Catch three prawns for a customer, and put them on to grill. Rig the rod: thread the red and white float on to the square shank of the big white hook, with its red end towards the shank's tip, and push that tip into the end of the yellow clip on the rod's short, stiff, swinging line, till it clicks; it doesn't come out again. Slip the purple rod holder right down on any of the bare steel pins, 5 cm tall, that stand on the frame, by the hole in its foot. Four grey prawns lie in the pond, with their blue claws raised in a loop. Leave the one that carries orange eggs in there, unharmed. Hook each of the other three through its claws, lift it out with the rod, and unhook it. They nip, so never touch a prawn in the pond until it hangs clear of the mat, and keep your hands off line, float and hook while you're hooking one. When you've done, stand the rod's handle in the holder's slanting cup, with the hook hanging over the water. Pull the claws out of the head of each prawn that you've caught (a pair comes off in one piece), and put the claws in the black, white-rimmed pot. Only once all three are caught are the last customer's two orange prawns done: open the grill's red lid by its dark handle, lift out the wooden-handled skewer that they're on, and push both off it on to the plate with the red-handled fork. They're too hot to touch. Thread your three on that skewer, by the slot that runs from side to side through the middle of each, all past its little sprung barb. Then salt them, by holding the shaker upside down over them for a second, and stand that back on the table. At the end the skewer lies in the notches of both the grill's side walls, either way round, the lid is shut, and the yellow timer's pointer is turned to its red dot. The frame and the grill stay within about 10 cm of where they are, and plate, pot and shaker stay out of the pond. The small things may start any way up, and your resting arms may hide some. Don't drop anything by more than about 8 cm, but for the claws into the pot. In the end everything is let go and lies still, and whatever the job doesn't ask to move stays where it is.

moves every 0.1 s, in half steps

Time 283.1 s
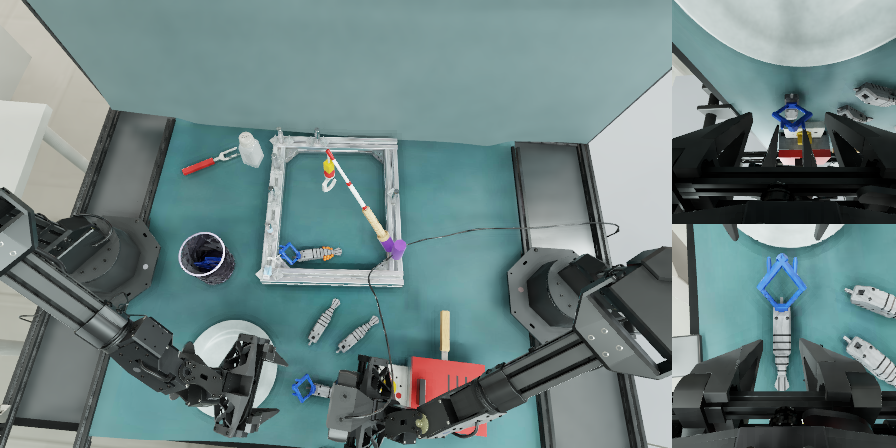C568 R500692239438577513519499598036 L478683244554584494519495598071

R498500497 L512486496
R498498497 L513486497
L513486497
L513486497
R498498497 L512488499
L513486497
R498498497 L509490498
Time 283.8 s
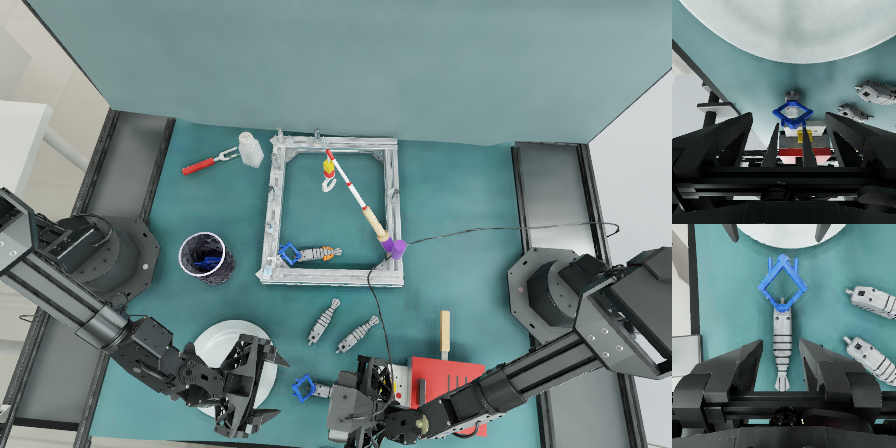C568 R500692239437577512518499598036 L479682244554584494519495598071

L510490500
L509490498
L508492501
L507492500
L507492500
L507492500
L506492498
L507492500
L507492500
L506492501
L504492499
L504492499
L504492499
L504492499
L504492499
L506492501
L504494499
L502496499
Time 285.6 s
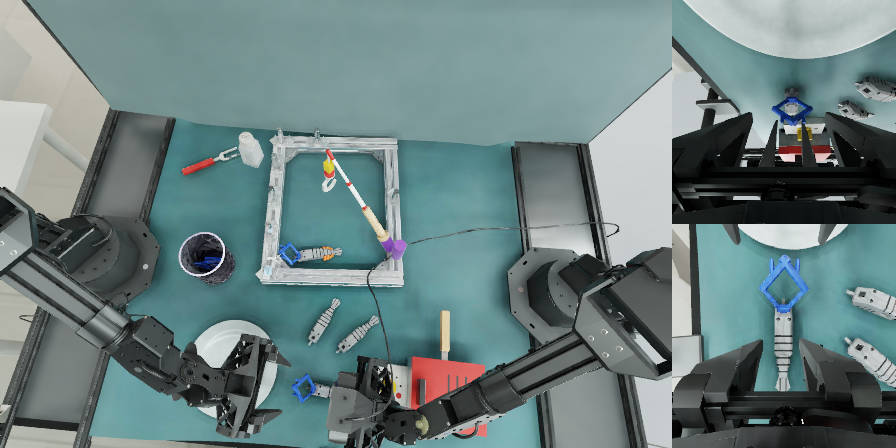C568 R500692239437577512518499598036 L480681244555583494519495598071

L502496499
L502496499
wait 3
R484518505 L520508500
R470532510500502500500 L537516499498498501500
R464534515 L543522500
R469526519 L536526500
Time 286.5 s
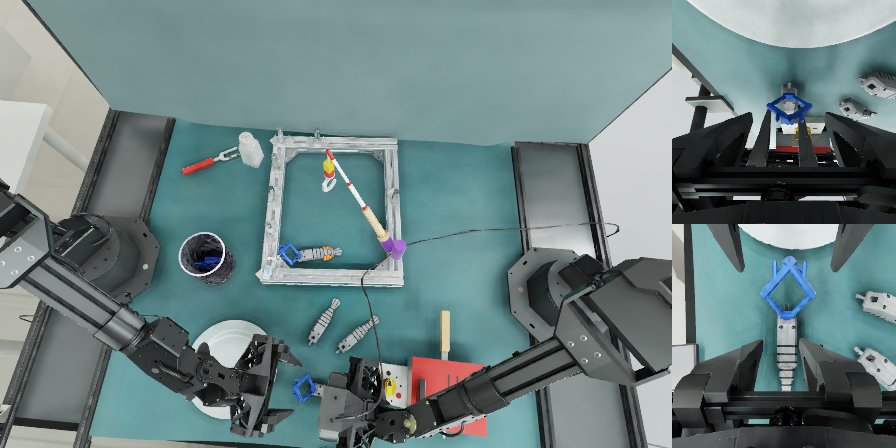C568 R496697239437577512518499598036 L486683244555583494518496598071

R477518515 L525526496
R484512509 L516526495
R488508507 L515520496
R490506507 L512516499
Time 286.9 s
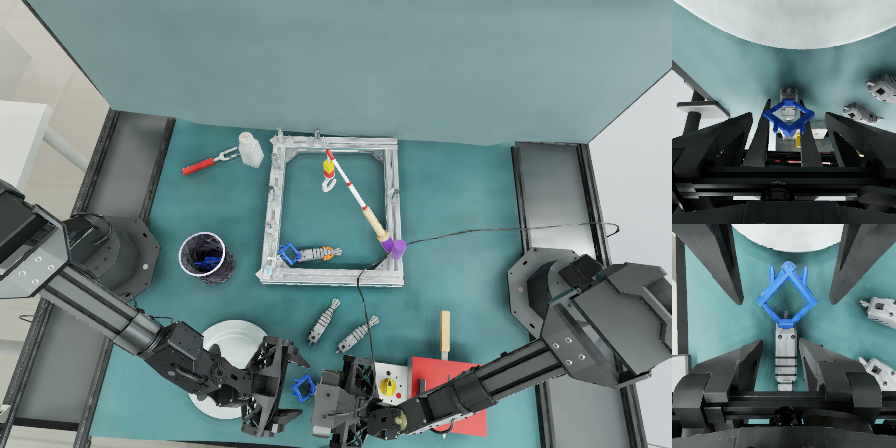C568 R494699239437577512518499598036 L489687243555584494518495598071

R490504510 L512514499
R490502510 L510514497
R490506510 L510516497
R490508510 L509516498
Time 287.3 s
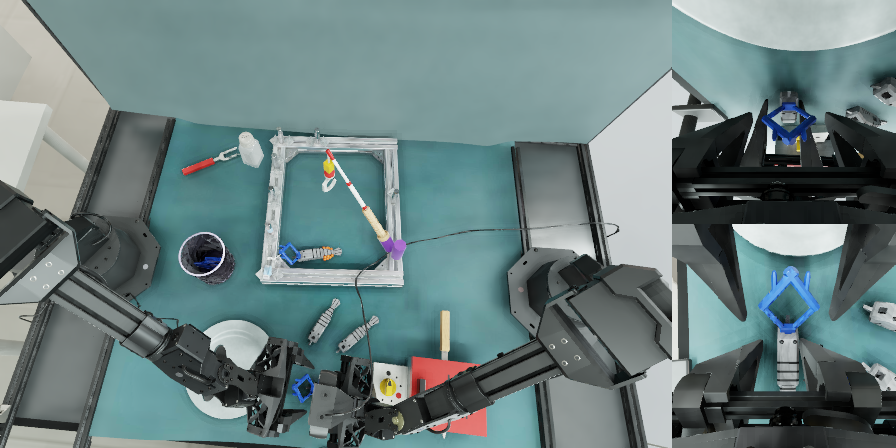C568 R493700239437577512518499598036 L490689243555584494518495598071

R494508512 L506510498
R497508512 L504506499
R500508513500504497471
R500506513500504497471 L500504500
